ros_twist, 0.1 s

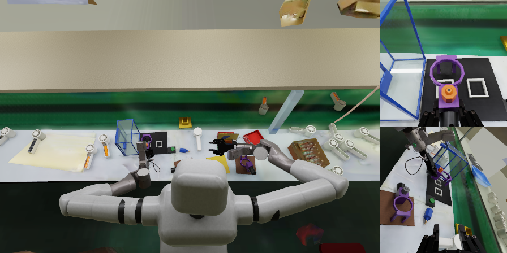R 361 -94 202, 26 91 -32, 79 -1 61, 32. L 414 281 63, 86 7 -51, 8 -100 -1, 30. Camera -139 25 1234, 52 -1 -85, -1 -100 0

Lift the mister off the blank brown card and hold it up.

right_twist: {linear: {x: 0.000, y: 0.000, z: 0.000}, angular: {x: 0.00, y: 0.00, z: 0.00}}
right_gripper: {position: 0.032}
left_twist: {linear: {x: -0.006, y: 0.001, z: -0.002}, angular: {x: 0.00, y: 0.00, z: 0.00}}
left_gripper: {position: 0.000}
